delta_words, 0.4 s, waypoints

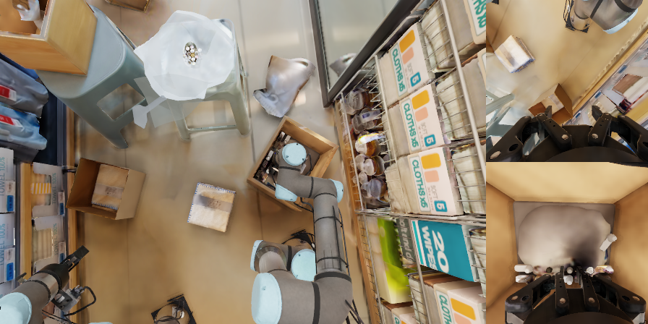R 140 1249 178, -11 99 6, -51 0 -86, 32. L -518 917 -173, -14 97 19, -73 3 -69, 88. Camera 1341, 0 99 14, 100 0 0

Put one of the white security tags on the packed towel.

R left 1 down 5 ccw 1 close 32 L right 0 ccw 1 close 1
